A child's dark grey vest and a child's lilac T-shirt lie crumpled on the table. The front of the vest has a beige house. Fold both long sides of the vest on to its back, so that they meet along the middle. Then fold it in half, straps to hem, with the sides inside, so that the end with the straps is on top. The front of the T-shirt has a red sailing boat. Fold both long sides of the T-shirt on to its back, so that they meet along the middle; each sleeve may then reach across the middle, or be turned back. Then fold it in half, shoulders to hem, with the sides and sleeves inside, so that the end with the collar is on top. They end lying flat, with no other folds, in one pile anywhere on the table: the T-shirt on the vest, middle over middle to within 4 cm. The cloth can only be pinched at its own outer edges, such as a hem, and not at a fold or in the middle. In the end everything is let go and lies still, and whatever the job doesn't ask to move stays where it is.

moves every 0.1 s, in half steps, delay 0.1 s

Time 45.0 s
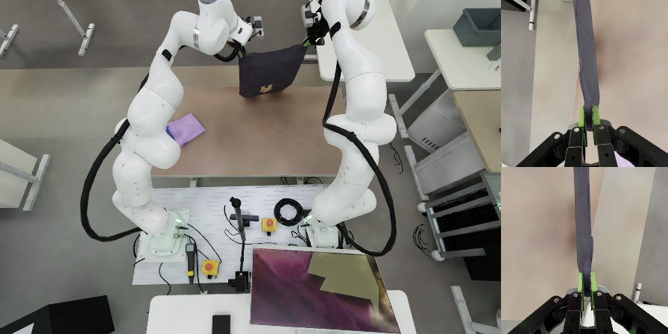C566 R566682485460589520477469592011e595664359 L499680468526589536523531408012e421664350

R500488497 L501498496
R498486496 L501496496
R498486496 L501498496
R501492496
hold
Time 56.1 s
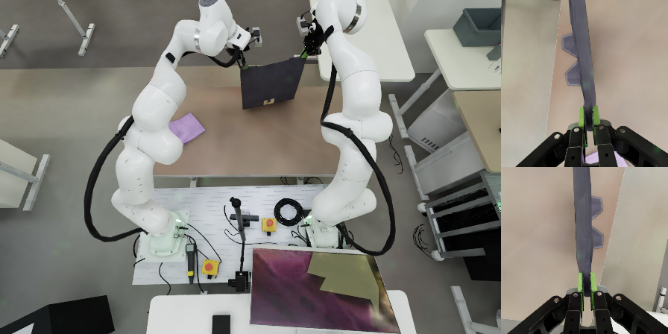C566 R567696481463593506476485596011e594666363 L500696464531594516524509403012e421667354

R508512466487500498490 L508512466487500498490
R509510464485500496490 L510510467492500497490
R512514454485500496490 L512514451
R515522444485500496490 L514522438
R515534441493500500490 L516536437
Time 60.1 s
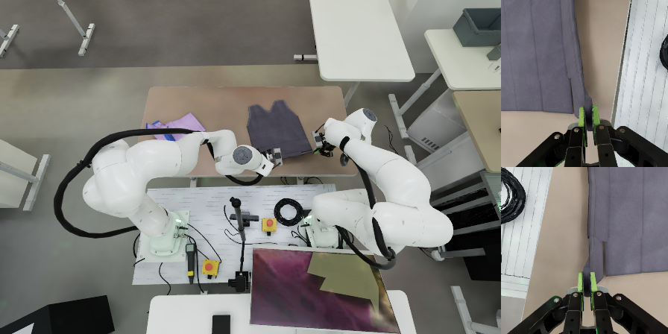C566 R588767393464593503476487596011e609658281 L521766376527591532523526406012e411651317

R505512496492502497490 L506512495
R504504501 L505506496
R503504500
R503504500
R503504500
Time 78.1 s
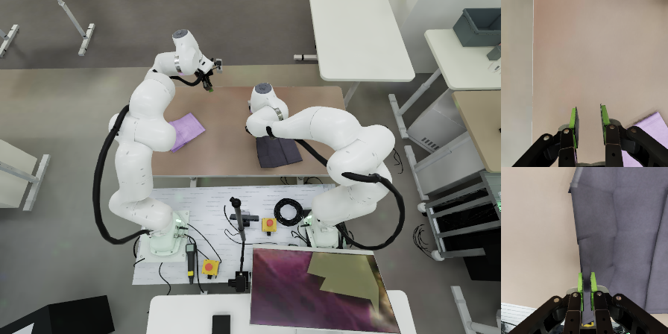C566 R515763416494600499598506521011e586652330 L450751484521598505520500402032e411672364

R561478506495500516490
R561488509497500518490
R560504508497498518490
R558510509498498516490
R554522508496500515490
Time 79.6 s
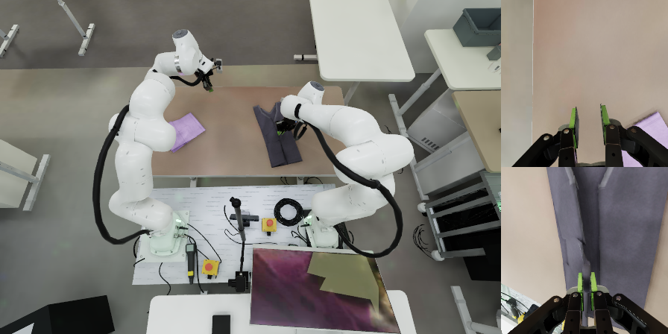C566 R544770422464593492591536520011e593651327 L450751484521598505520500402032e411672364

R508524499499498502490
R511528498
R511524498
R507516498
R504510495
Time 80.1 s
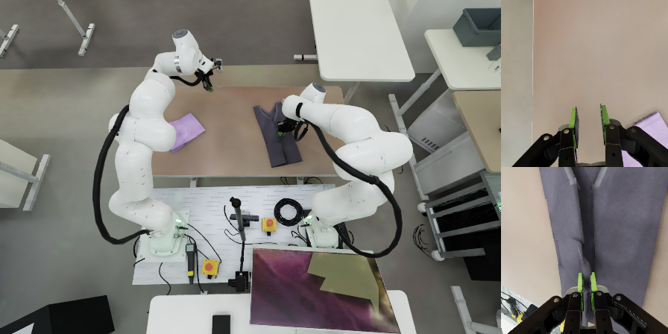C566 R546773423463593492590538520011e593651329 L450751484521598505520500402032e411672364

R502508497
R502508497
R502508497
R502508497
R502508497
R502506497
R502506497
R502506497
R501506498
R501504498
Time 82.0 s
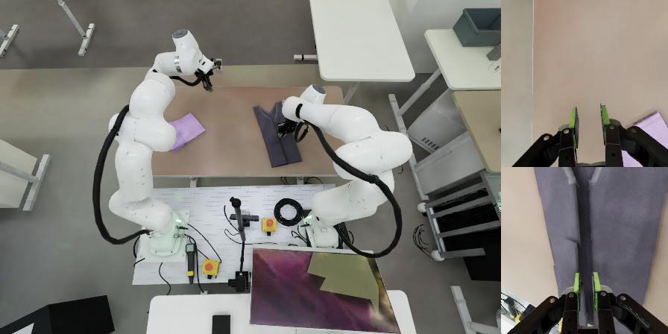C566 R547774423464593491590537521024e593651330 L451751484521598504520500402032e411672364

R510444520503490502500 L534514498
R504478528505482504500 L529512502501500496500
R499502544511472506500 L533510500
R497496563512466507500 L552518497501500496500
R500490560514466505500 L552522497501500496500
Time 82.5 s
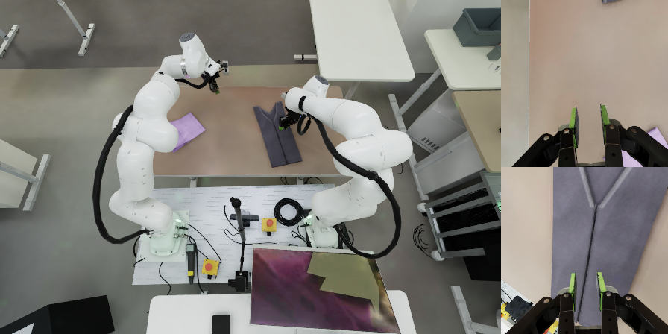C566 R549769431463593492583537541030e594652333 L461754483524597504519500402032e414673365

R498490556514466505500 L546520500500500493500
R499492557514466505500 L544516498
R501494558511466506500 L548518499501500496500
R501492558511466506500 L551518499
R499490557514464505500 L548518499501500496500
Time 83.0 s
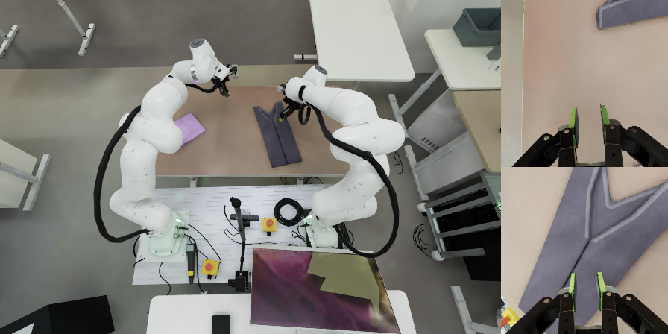C566 R549769446462592491564533570030e595656346 L474759482528596505518499402032e417676366

R501488558514464505500 L548518499502500494500
R500490556511466506500 L548518499502500494500
R501490558511466506500 L548518499501500496500
R501490558514466505500 L548518499501500496500
R499490557514466505500 L550518500501500496500
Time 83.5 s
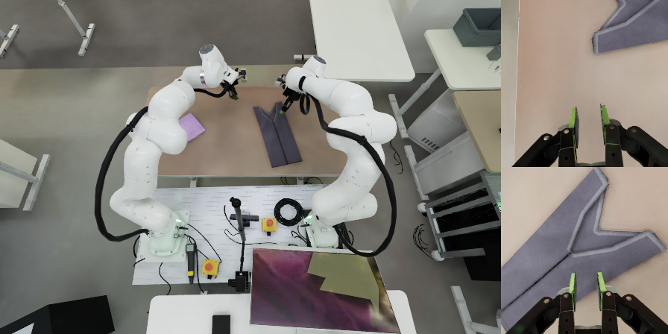C566 R549769460462592490536525590030e596663358 L486763481532595505518500402032e421679368

R500490556514466505500 L548518499499500494500
R499490557512466507500 L548518499499500494500
R499492557511466506500 L547518501502500494500
R500496556512464504500 L548520499
R501500551512468504500 L547520498501500496500
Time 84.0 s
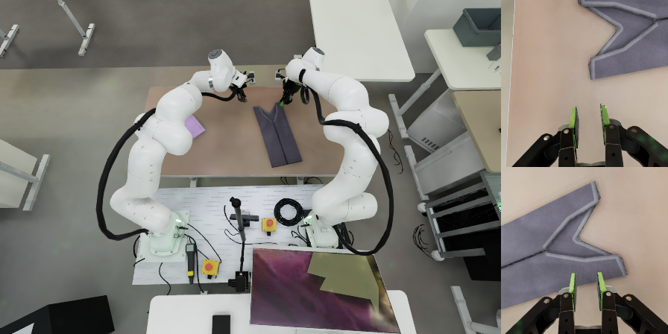C566 R550770475462592489504514599030e597671369 L499768480536593506517500402032e424683370

R500500540511474506500 L537518501
R500498533509478504500 L525514504501500496500
R499494517503488502500 L513508502
R499494514502492501500 L513506500
R501494516503490502500 L513508500
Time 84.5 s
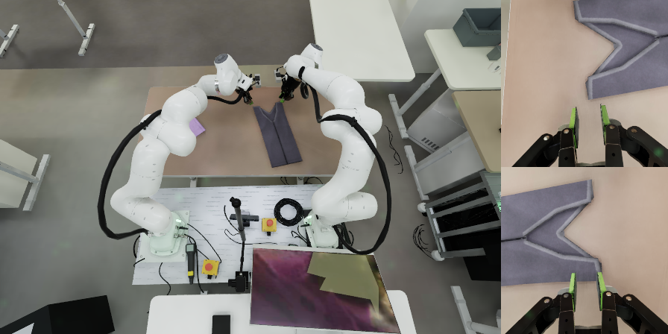C566 R550773483462592488484506599030e597679377 L506772479538592506517500401032e427687371

R498494519505490504500 L517508501
R499496514503490502500 L516508502500500497500
R500494513503490502500 L512506504
R499492514503490502500 L512506501
R501494516503492502500 L513508502
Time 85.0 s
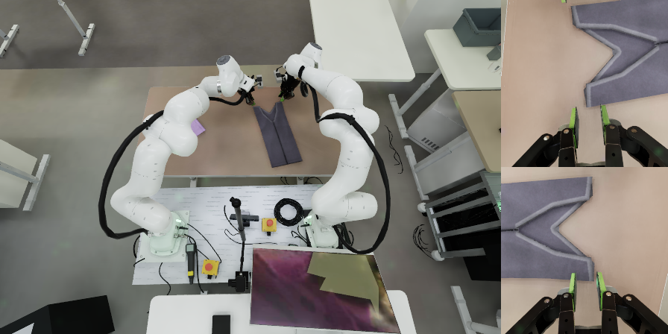C566 R550775486461591488475502597030e598683380 L509773479539592506517499401032e428688372

R498490509 L509504502
R499488502 L503502502
R500486500
R500488500
R500488500
R500488500
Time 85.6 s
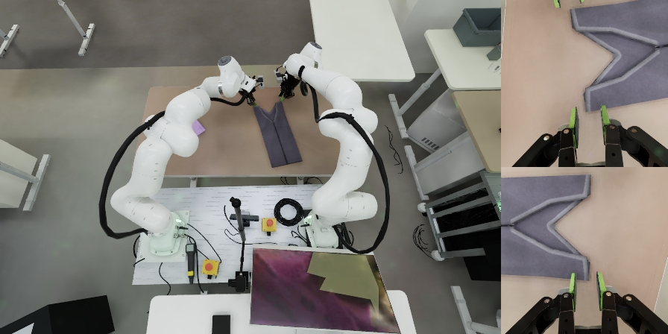C566 R550775488461591488473501596030e598685381 L511774479540592506517499401032e429689372

R500490500
R500494500
hold
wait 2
R500514497500512500500 L503514502501492498500
R499524494500522500500 L505526504501486498500
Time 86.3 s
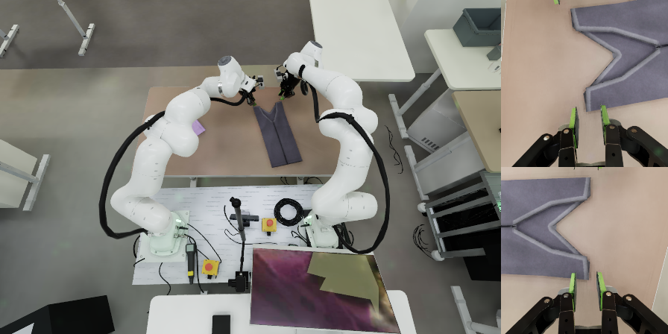C566 R550774488461591488474501597030e598684381 L511774479539592506518499402032e429689372

R501528496503520500500 L506530502501486498500
R498518496503510500500 L507520500500492500500
R496514499 L506512502
R494516498 L506514502
R494516501 L506516502
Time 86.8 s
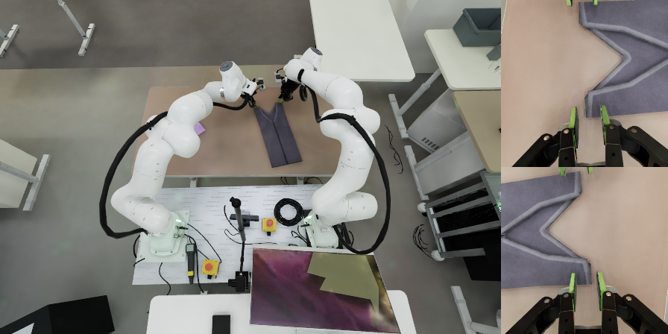C566 R549779487460591493485501599030e598682379 L512779479539591510525499403032e430690372

R494516501500502500500 L505516504
R496514502 L508514503
R496510502 L506510502
R498506503501502498469 L504504501500498500469
R499504502501502498469 L500502500500498500469
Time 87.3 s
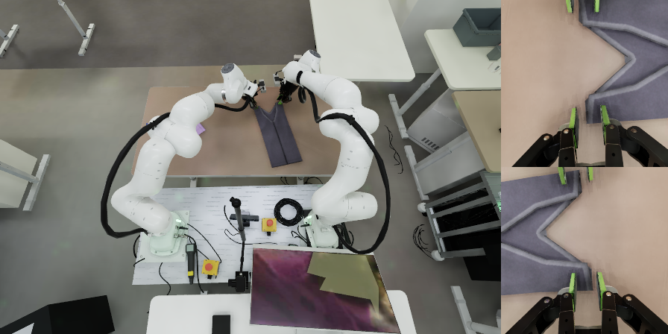C566 R548782487460591493486501599029e597683380 L513783480539591510526499403030e431693373

R500504500500500500472 L500502500500500500472
R503502500500500500482 L500502500500500500483
R503502500500500500488 L500502500500500500487
R500502500500500500488 L500502500500500500487
R499462502500496500488 L500460500500502500487
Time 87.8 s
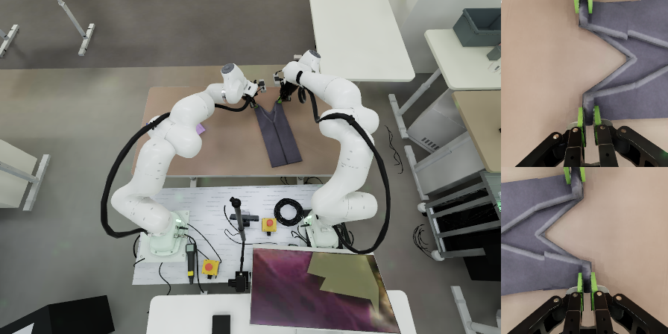C566 R548782487460591494487501599012e597682379 L513783480539591510526499404014e431692372

R500422503500492500490 L500418500500506500490
R503390500500492500490 L497388498500508500490
R504396498500492500490 L494396498499506502490
R502408501500494500490 L498410499
R500406503498494499490 L501406498502504501490
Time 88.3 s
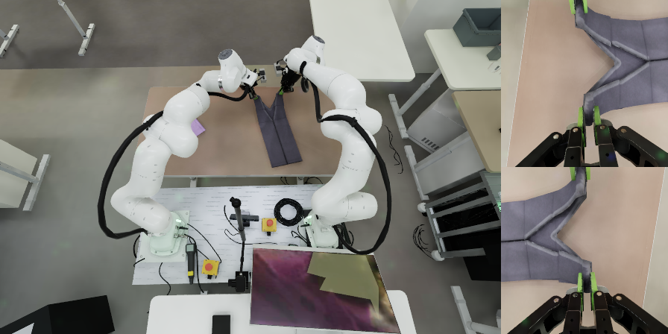C566 R548759487460591492480500598012e597679376 L513759480540591509522500402014e429686370

R502400501 L500398497504502501490
R501400498 L497400498504498501490
R500402500 L498404499504498501490
R500402500500498500490 L498404499505498504490
R502442501 L500444500
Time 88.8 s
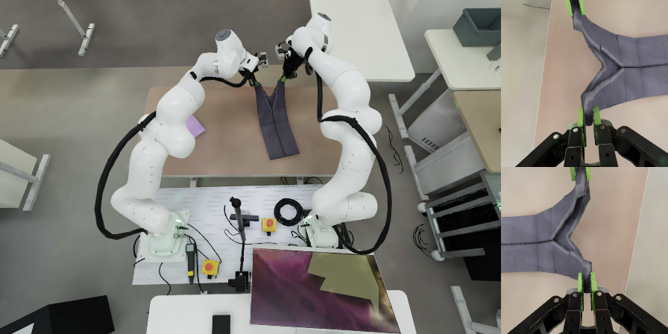C566 R548736487460591491478500598012e597678376 L513736480539591513522504402014e427682367

R502486504 L501484498
R499512504 L502510501
L500502503
R501492498 L500494500
R504496498
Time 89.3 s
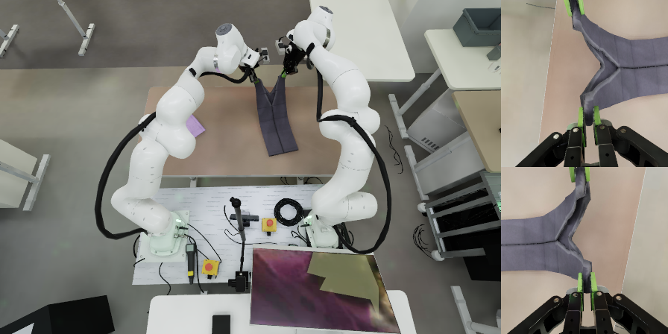C566 R548732488460591491478500597012e596679377 L513731480538592514522505403014e428682367

hold
hold
hold
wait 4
R505498474 L505498474
R513496447 L513494447
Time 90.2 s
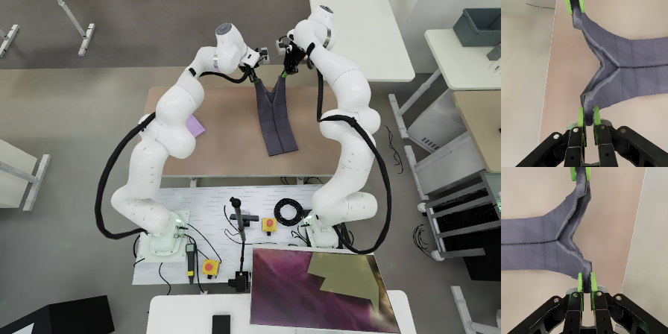C566 R549731487460591490478501597012e597678375 L513731479538592513522505403013e428681366

R516492429504500501490 L516492429
R516494432 L512494431
R514500435504500501490 L510500437
R514500438 L511498436500500500490
R516496437505500504490 L512496434
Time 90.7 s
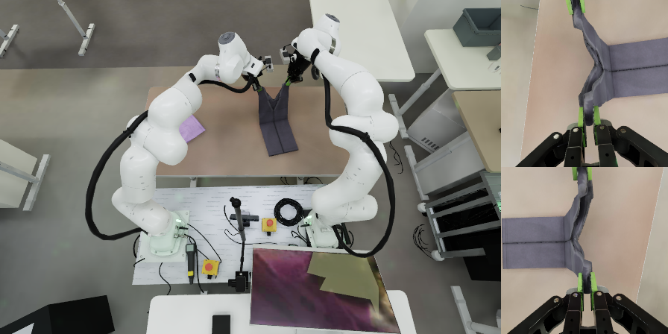C566 R553730471461592492477499597012e598663358 L518730463538591513522504402013e425669355

R514496435 L511498436
R516502437508502503490 L511502436506498499490
R513506437510500503490 L512504434509498502490
R514510438515500504490 L510510434515498504490
R516512437516500505490 L510514437516500505490
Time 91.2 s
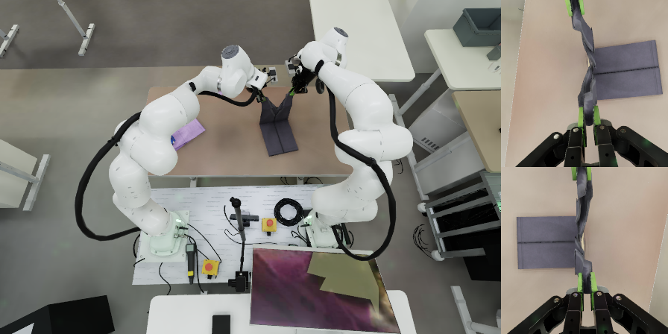C566 R556730454459591498477492597012e597653337 L521729446538591516521508403013e421661343

R515518441516502505490 L512520438518500503490
R513522440516502505490 L509524439515498504490
R512528444516500505490 L508528443516498502490
R512532444516500505490 L508532443515498504490
R512536448514500505490 L507538448515498504490
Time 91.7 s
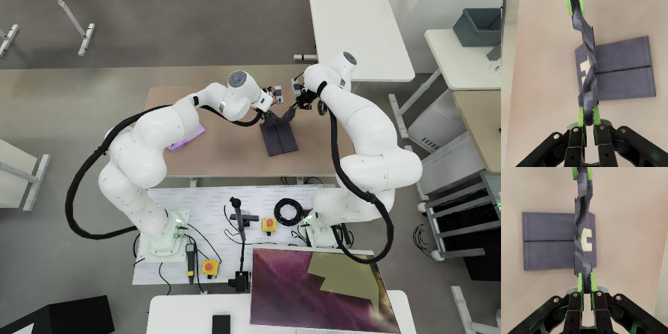C566 R560735438457590510478479595012e594650315 L525735431535589528521522405013e417656333

R510538450514500505490 L509538449515500504490
R510540454514500505490 L508542453516500502490
R508544456515502504490 L505546454514500501490
R507548460513500502490 L507550458513500502490
R507550465510500503490 L506550462513498502490
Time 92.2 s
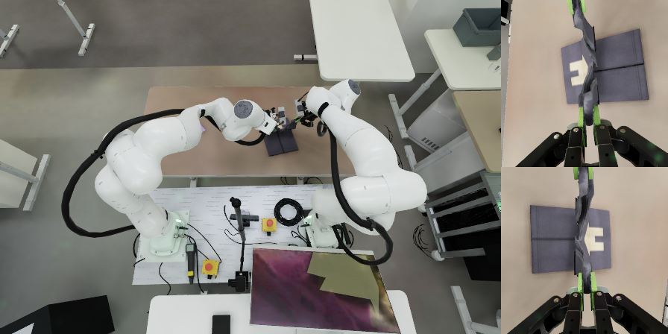C566 R563747426454587520478467592012e593651300 L528746418533586538520534408013e417654329

R503528482506500505490 L503528480507498500490
R502524487505500504490 L505528484507500500490
R501524486506500502490 L501530486507500500490
R505534481506500502490 L505540476507500500490
R500516490 L505522486
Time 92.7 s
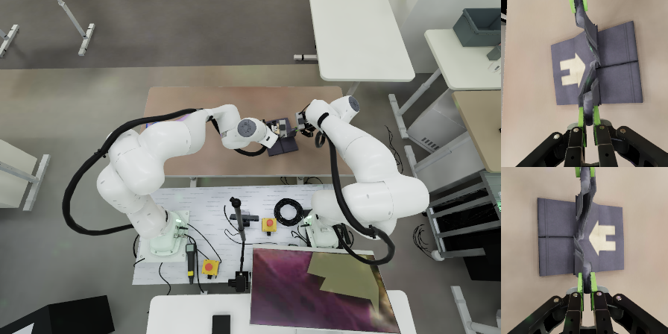C566 R564756420453585524479463590012e593652296 L529756412531584545520540411013e419655329

R499508494503500502490 L501510496504500501490
R499512494 L502512491
R502518491504500501490 L504520485504500501490
R501512496 L503518490
R500508497505502504490 L500512493
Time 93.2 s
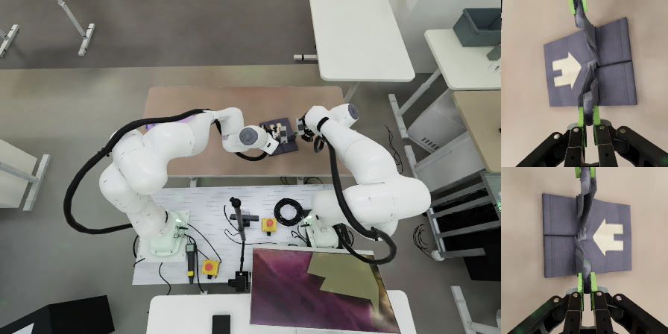C566 R565761417453584526479460589012e594652296 L529760410530583547520543412013e420656330

R499508494 L502512491503500500490
R500510493 L502512491
R501508496 L503514490
L502508494
hold
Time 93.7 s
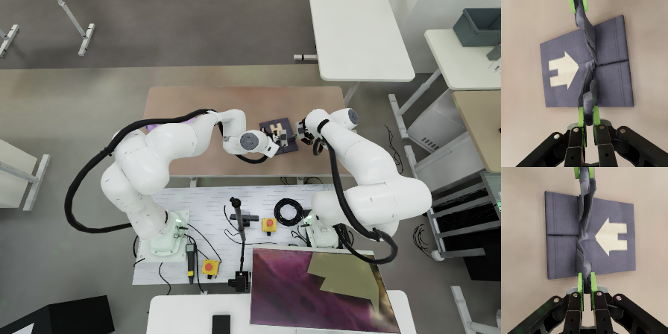C566 R565763416453584528480459589012e595652295 L530763408530582549520544413013e422656330

R498498503
R498498503
hold
hold
hold
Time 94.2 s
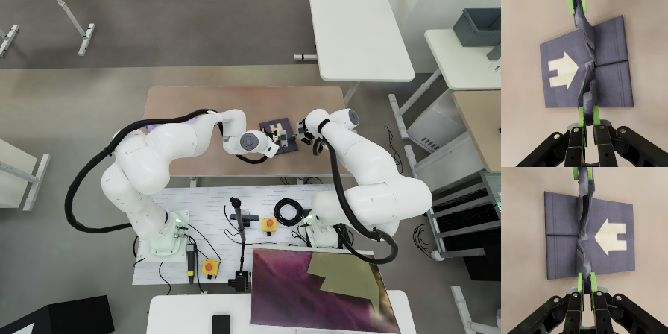C566 R565763416452583528480459589012e595652295 L530763408530582549520544413012e422656330

hold
hold
R500498500500500500519 L498498499503500500519
R501496498500500500519 L498496499503500500519
R508466493500500500519 L478474496499504502519
R514438488500500500511 L458452496496508505517
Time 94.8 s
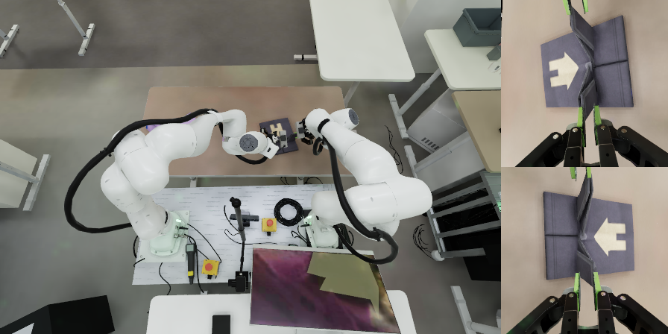C566 R565762416452583528480458589024e595652294 L529762408531581549519545413020e421656329

R498422489495500504500 L437464510494510508506
R480432493492502504500 L439496521496512509500
R482464501493500502500 L467516517495510506500
R482460501493502502500 L467506520496510505500
R477450497492502504500 L456500522495512506500
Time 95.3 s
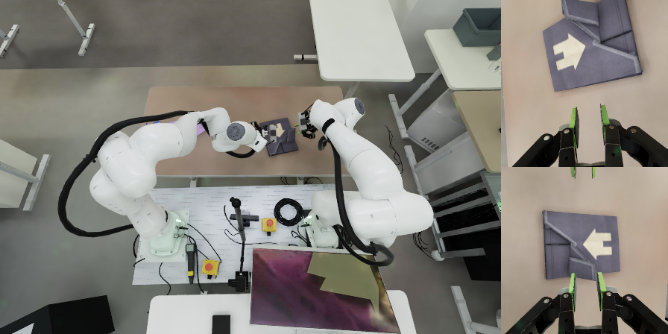C566 R563747415450582526482461590031e595655286 L517758411530585544509543410031e413653326

R482454501 L460502520496508505500
R481458498494502501500 L461504518496510505500
R478456499492502501500 L461506518496512509500
R478454499493500502500 L461504521495508506500
R481456498493502502506 L460502523496508505500
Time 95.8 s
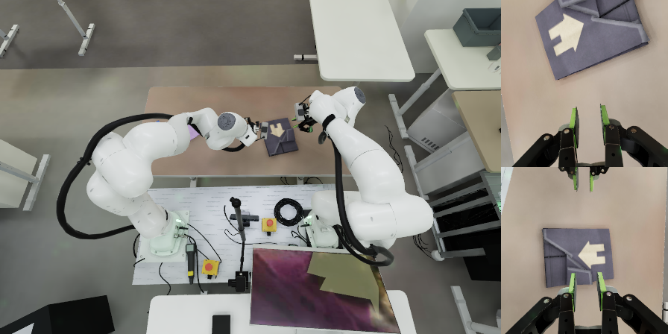C566 R556733416447582521484465592031e594655285 L504759418528588538498541409031e409652325

R480456500493504502506 L458506519495512506500
R480456500 L460504520496508505500
R480456500493500502500 L460500520496510505500
R478454499492502504500 L461504518494514508500
R480456503493502502500 L461504521495508506500
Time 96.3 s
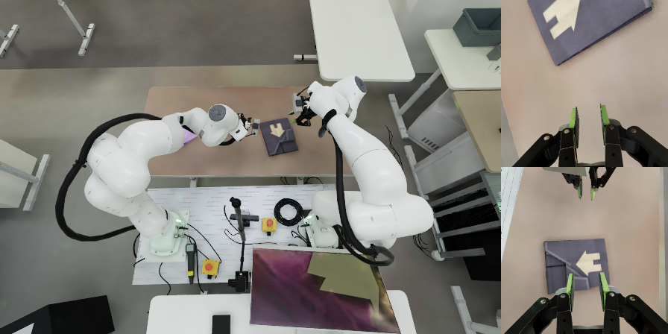C566 R551724417445581519487469594037e595655285 L496760422527590534488538408031e407651325

R482458501493502502500 L463500522496508505500
R477456500492502504500 L461504518495512506500
R479456501495500504500 L461502521496508505500
R480456500494500501500 L463500522498510506500
R479454501492502501500 L462504517495514506500
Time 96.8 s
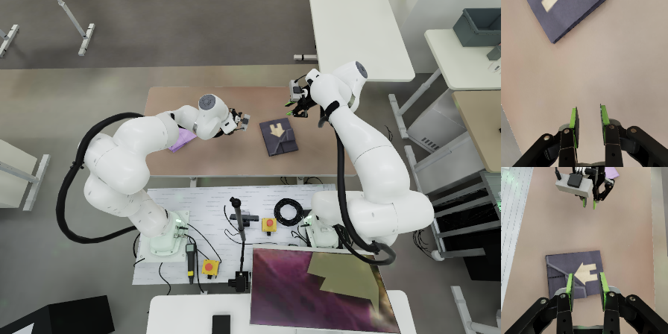C566 R545712417442580516489473596037e595654287 L485760428525592529479534408031e405651326

R479456501493502502500 L461504521495508506500
R482458501493502502505 L462502524496508505500
R479456501493502502505 L463504522495512506500
R480454500494500501500 L462504524495508506500
R480456500493500502500 L462502524495510506500
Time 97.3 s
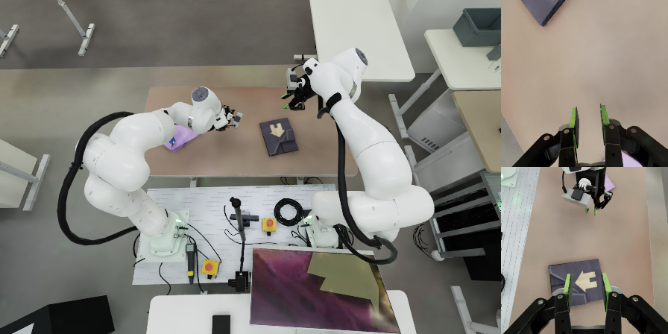C566 R539699418440579513491477597042e596653291 L473761434522595524469530410031e405651327

R476456502490502503500 L464506521495514506500
R479458501493502502500 L462506524496508505500
R482456501494502501500 L462502524496508505500
R477452500493502502500 L464504521495514506500
R478456499493500502500 L463504522495508506500
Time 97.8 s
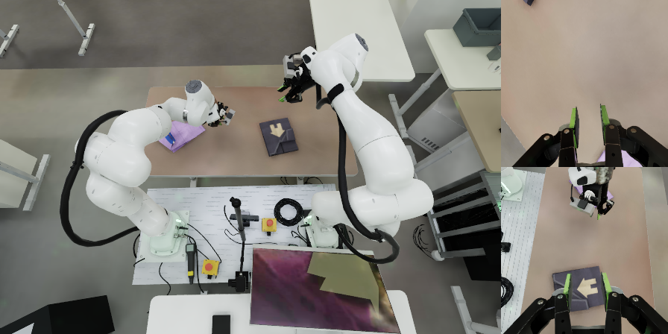C566 R534688419438578509493482598042e596652295 L464762439518596519460525412031e404652329

R480456500493500502500 L462504524496508505500
R478454503493502502500 L463504522497514508500
R480454500495502504500 L460504523495508506500
R480458500493502502506 L462502524495508506500
R476454502492502504506 L463504522495514506500
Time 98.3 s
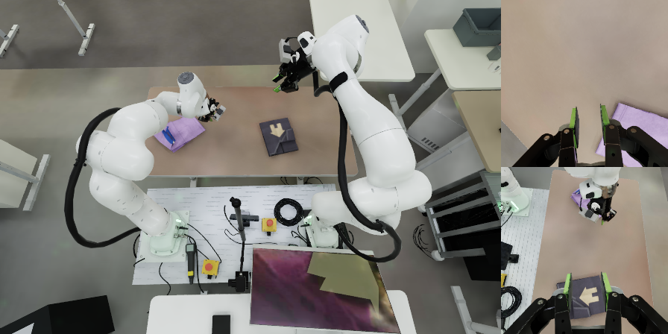C566 R528676419435575506495487599043e596651302 L453763445514598514451519415031e405653333

R477456500494500501500 L462506524498508506500
R480456500494502501500 L462504524496508505500
R477452500492504501500 L463504522495514506500
R480456500493502502500 L462504524495508506500
R482456501493500502500 L461502525495508506500
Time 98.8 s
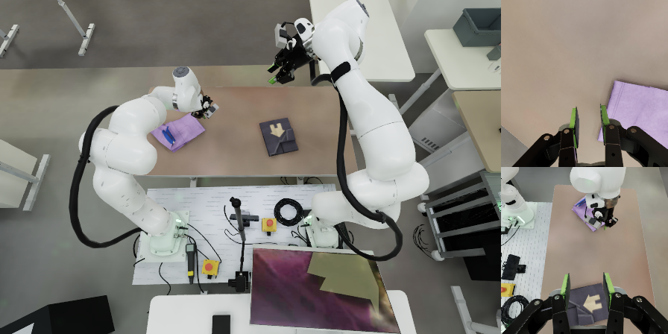C566 R522664420433574504496492600048e596650307 L442764451510599511443514419031e405654337

R478452503492502504500 L463504522497514508500
R478454499 L460504523496508505500
R480456500494500501500 L460506523496508505500
R476452502493502502500 L462508524495514506500
R478456499494502501500 L465508523495510506500
